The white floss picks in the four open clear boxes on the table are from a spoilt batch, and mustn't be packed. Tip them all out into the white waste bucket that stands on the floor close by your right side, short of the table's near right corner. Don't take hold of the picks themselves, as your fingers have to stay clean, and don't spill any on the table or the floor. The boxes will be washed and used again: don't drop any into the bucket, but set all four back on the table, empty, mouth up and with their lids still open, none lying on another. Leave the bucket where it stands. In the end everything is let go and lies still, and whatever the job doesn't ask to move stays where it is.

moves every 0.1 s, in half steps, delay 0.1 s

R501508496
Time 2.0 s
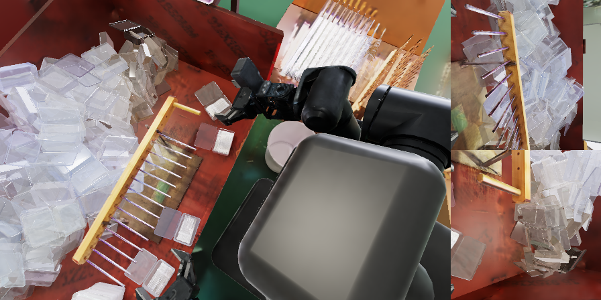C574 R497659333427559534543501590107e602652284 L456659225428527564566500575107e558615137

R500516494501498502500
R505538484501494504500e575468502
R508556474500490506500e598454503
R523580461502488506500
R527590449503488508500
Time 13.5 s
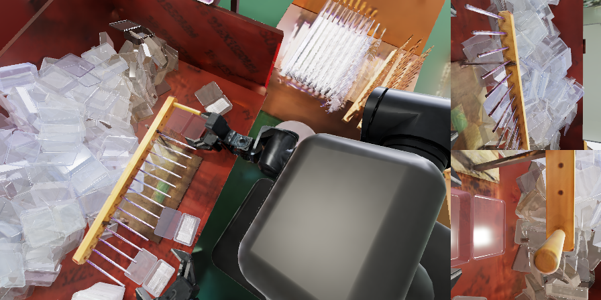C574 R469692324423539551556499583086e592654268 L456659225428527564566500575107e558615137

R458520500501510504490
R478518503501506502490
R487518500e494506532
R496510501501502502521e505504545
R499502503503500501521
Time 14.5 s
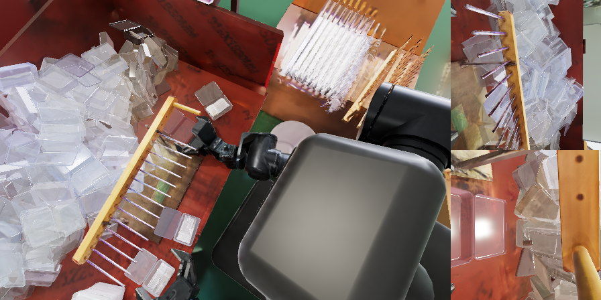C574 R464696324425538555559500581106e588656277 L456659225428527564566500575107e558615137

hold
hold
hold
R509484495 L502514506498496494500
R516468490498504501500 L502528512497494491500
R537458496494512502500 L506552530494488481500e465538495
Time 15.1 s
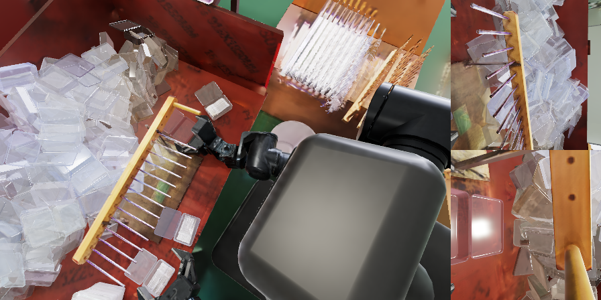C574 R466691324426537556561501579106e592655278 L457664226427534559563498578107e556620140

R555456500492518503500e549488513 L507576540488484472500e453560505
R591474531494524502500e570482527 L522586560484486465500
R611492553501522497500 L526588565480480458500
R619508563501524491500 L536564568479482463500e471596590
R612512561501524491500e565472516 L537540566479488469500e464582588
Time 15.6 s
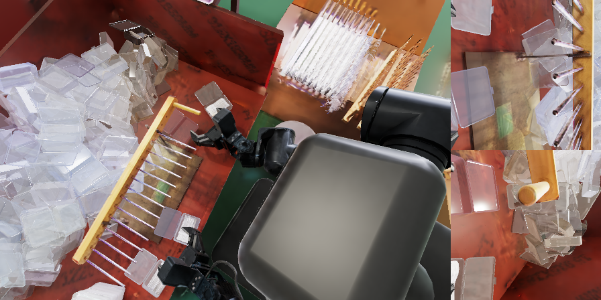C574 R489686334440539570576503564106e603651279 L465687237437568536547497588107e551635151

R583510546500518494500e549478528 L529522547483496482500
R555506530502510493500 L516508535491496492500
R526500514501506497500 L510506516
R510502503 L503500509e486506496
Le485504488
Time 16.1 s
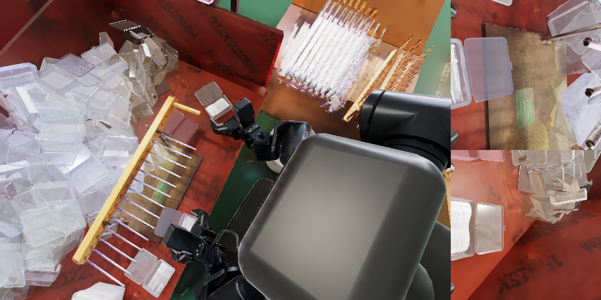C574 R498687340446540574581500559106e610648281 L469689243441575530545500589107e548643162

R504502499e503498508
R504502499e503498508
R502502499
hold
hold
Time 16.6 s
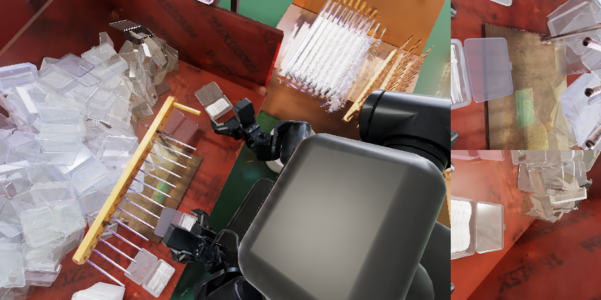C574 R499688340446541574581500559106e609649283 L468690243440574530545500589107e545644159

R492514513 L498512501
R481526525 L498526501
R474528536 L499534498e469504472
R471528539e469512540 L499536498e461504467
R477522533e478508541 L497530497
R481514525 L500522500
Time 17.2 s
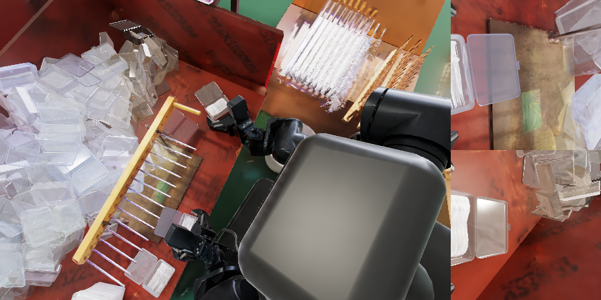C574 R494696347447541574581500558106e605651287 L468697243440574530545500589107e541645156

R489506512500498500466 L501510502500502500465e480502486
R495500504500498500466 L500502500500502500465e481502487
R499496503501500502474 L497500499500502500473
R499494503501500502487 L500502500500500500484
R499498503500500500487 L499500498500500500484
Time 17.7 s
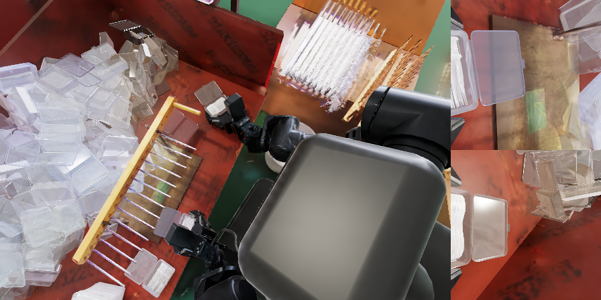C574 R493696348446541573581500559086e604651289 L468698243441574531546500589089e539645155

R499498503502500499487 L499500498500500500484
R501488502 L499494498
R502482499 L500486500
R503476495 L500476500
R506472494 L500470500e474502486
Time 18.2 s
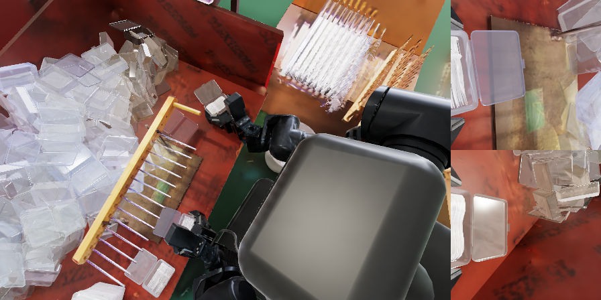C574 R493693348446541574581500559086e604651290 L468696243441575531546500589089e538645154

R505480496e511494513 L497478499e473502484
R504494499e506496513 L494490502
hold
hold
hold
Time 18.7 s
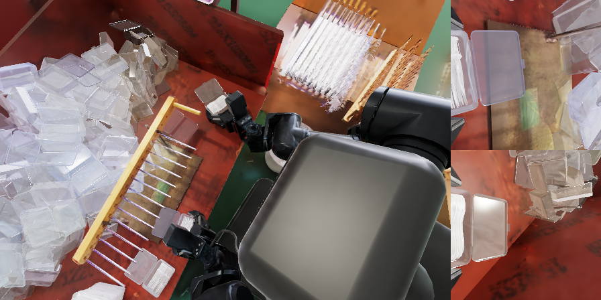C574 R494691347445541573580500560086e610647293 L468693243441575531546500589089e535646154

hold
R510496499498494501490 L501494510
R520490497498486501490 L503490520
R549486494502470499490 L508486542502504499490
R568486488502458499490 L510482556501506497490e465528535
R595496482503448495490 L516480577503508497490e457536553
R608502476502442493490 L513478593502510499490
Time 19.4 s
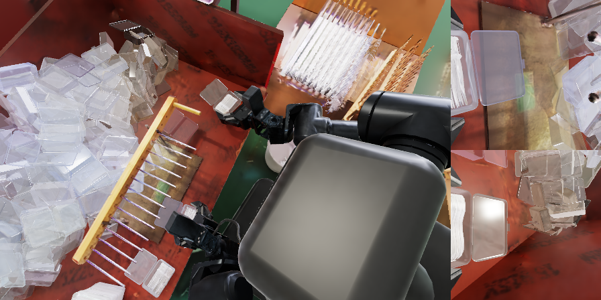C574 R506686343422539549554502584086e625632301 L471690256443576533549499587089e531651164

R618512475504440488490 L521480607503512497490
R620518474506440487490 L526480614505512496490e459530586
R623522477510442486490e543400521 L532484612507514496490e451524574
R625524477514444485490e531420511 L532488612508518497490
R623526484516446484490 L539496607506518500490
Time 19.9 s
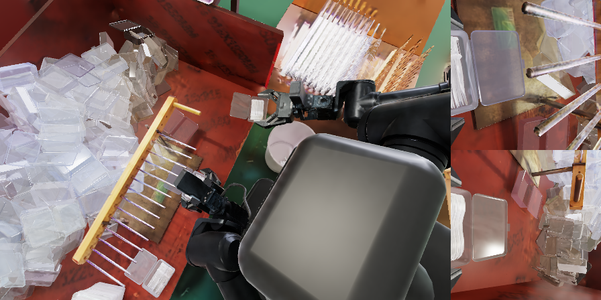C574 R531687337409541509506493600086e638609311 L478687280450576541558494581089e522657181

R620530487517446482490 L544500605507518502490
R614542495522448478490 L553510600503514503490e450504557
R608552501523450475490 L557518593499510504490e431502557
R597564512526454470490 L551528576496508506490
R589572519529456467490 L543530559494506506490
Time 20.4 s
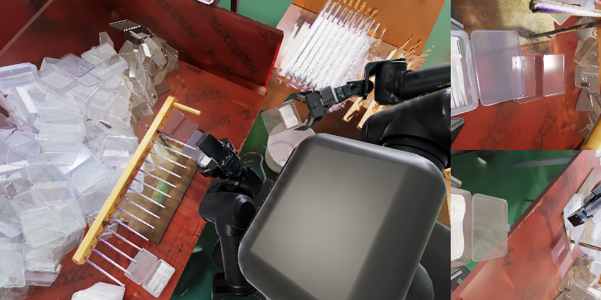C574 R558698334423560478457478588086e638600317 L490690303453574547566495575089e512658195

R577574527531460466490 L534526543496502506490
R567578534535462465490e483506525 L524522532496500506490
R555580543536468464490e484508520 L517518520
R548578547538472464490 L509514514
R543570551542472462490 L507514508499500503490
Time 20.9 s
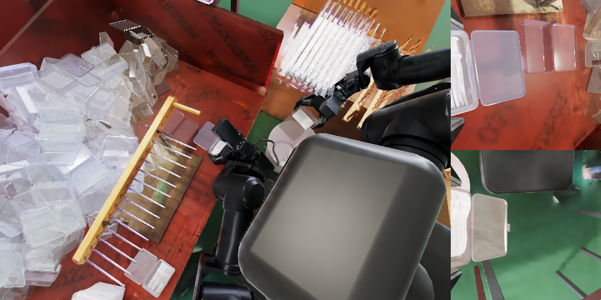C574 R577719343457588482424475560086e634600324 L496696310451575545566499575089e503656204

R538564550544474462490 L506512504
R538552550547478463490 L503508503499502503518
R538542549549478464490 L501504502500502500518
R537528547552480466490 L501500502500500500514
R534520543555482469490 L500500500500500500505
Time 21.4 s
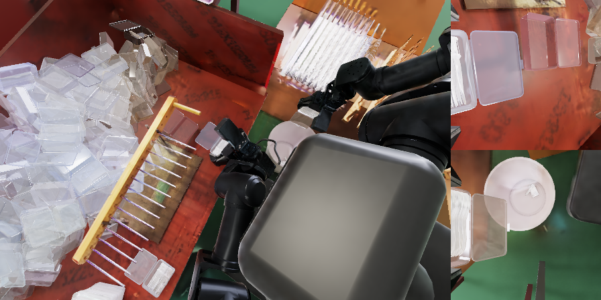C574 R591732361494596526405487528086e631607324 L497698311450574544566500575106e501655205

R529512537558486472490
R529506528561488475490 Le486496503
R524500526563490479490 Le484496503
R524500519563492481490
R516498516559494486490
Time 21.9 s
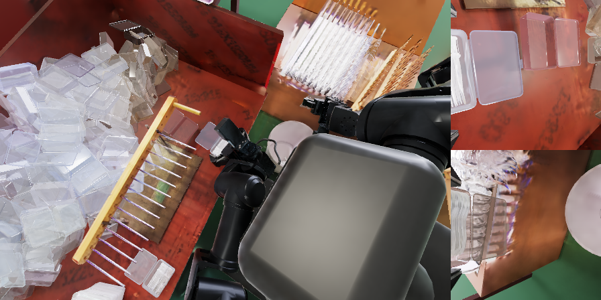C574 R598730370506565576401497511086e629622313 L497698311450574545567500575106e499655206

R514498510551496489490
R509496508535498492490
R507500502523500494490
R503498503512500498490
hold
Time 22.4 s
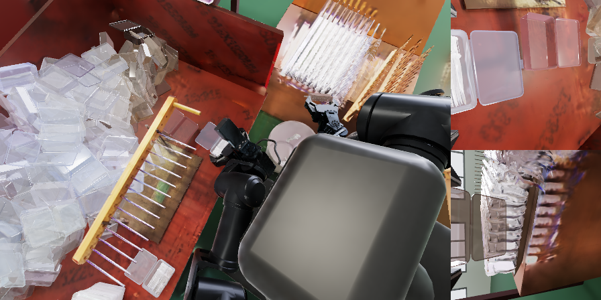C574 R600730372507544589400500508086e624635302 L497698311450574545566500575106e499655206

hold
hold
hold
hold
hold
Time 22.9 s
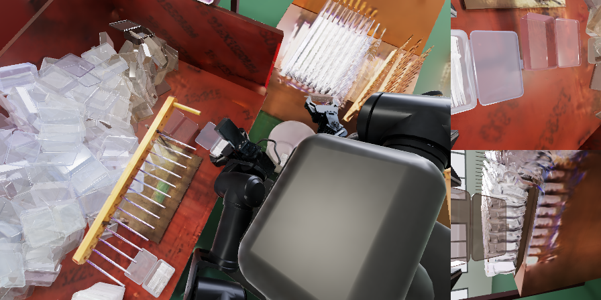C574 R600729372508545589400499509086e624634303 L497697311450574544566500575106e497655203

R496496495495506504490 L497480497
R490492491489512506490 L494458494504502499500
R476480479477522514490 L474450473511506496500
R466472469467530520490 L455456448515510495500
R450456458459536529490 L438476411512508498500
R443446452455542534490 L432492386509504501500
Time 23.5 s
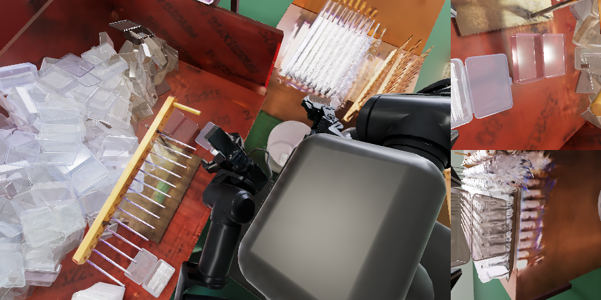C574 R592724364521570569409489539086e630625308 L487688297455571554571492570106e490653187

R436434448456540538490 L435502370501498502500
R436428450458538539490 L440504366495492504500e494474369
R438422447461536541490 L446500366496488506500e509468372
R436416450465536541490 L452502360493484504500
R438414449469534544490e535464461 L454502359493486504500
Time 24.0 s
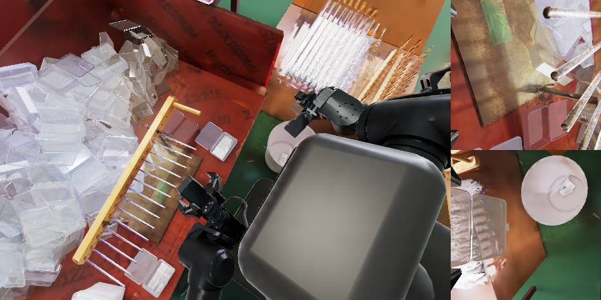C574 R577708351510593534432481571086e636615309 L473689267448571548565497576106e484645158

R439412451472532548490e535476435 L454500359495486504500
R437412458475530551490 L458502356495488504500e500406382
R435414463476532555490 L462506357495490504500e498390393
R423426471481532555490 L465508353494492500500
R411438480483532556490 L466510355493498498500
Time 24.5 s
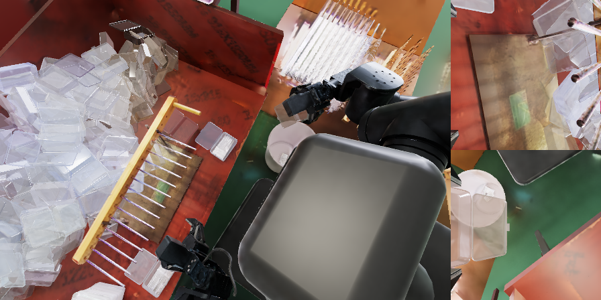C574 R559688339471595512466478591086e640616290 L461689231441570540557500582106e480620133

R391460489486532558490 L469506371494504496500
R379478499489534554490 L475506384494506494500
R370498504488534553490 L482506417496506495500
R367508511490534550490 L493510441496506495500
R364508523492534545490e422576493 L500508470
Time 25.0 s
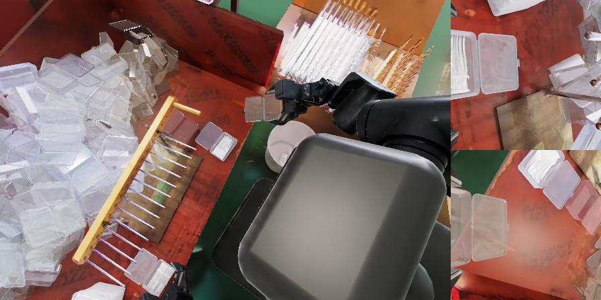C574 R530685339435574518506482598086e626635274 L454689207445573541559499581106e468592127

R363506532494534544490e420566508 L502506489
R371504542496534539490 L504502501
R371506548496538537490
R369506551498538532490e392554505
R372510547499540528490e396542518
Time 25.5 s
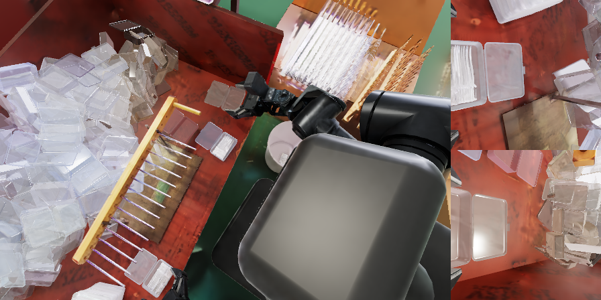C574 R496688352425549545548493587086e601651272 L454690206445573541560500580106e466589127

R395514540501532521490
R410518526498524518490
R439522521499518511490e460512532
R458522512500512506490e477508531
R477522508
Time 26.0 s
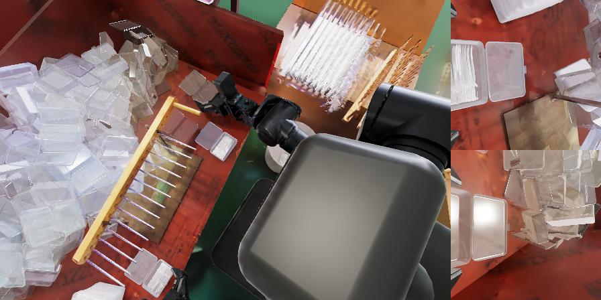C574 R480693358431542559565500576086e588656277 L455690206446573541560500580106e466589127

R486518503
R496510501501500502521e515498531
R498504501501500502521e524496538
R500502500504498499517
R499500498501498497505
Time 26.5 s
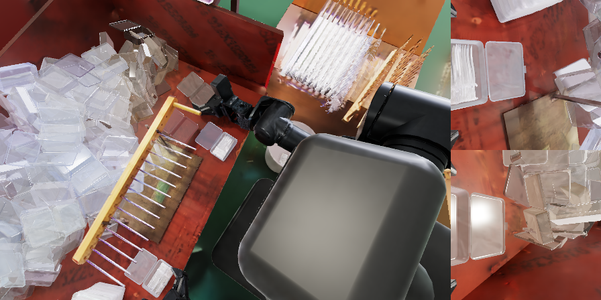C574 R479696359431541559565501576106e588656282 L455690206446573541560500580106e466589127

hold
R498496501
hold
hold
hold
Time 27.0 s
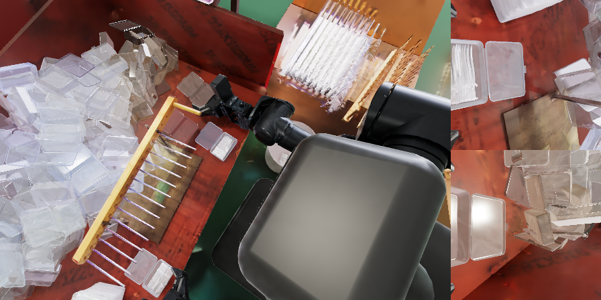C574 R479696359431541559565500576106e590656283 L455690206446573541560500580106e466589127

hold
R506486494
R513470487
R533458459504498501500e565484505
R551454432506496500500e594472502
R560480391506488498500
R564498366502488499500
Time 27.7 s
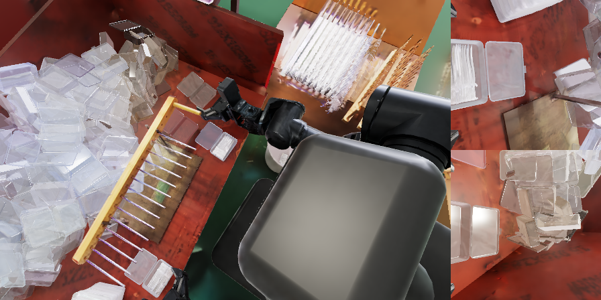C574 R487685343427537558561497579106e605650281 L455690206446573541560500580106e466589127

R567518355495490497500
R564522352492490496500e592442484
R556520367492490496500e577446503
R547518378494488496500
R535512416495492497500
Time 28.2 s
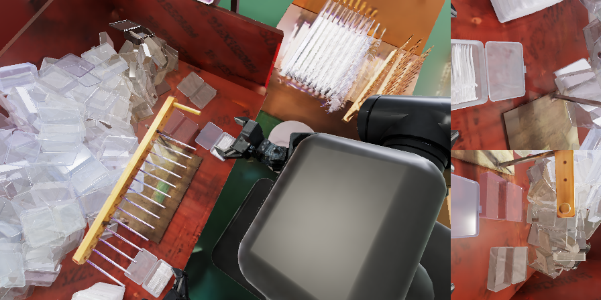C574 R500688312423539550555499584106e622640275 L455690206446573541560500580106e466589127

R525510443495496497500
R513504475
R505502490e506496513
Re503500516
hold
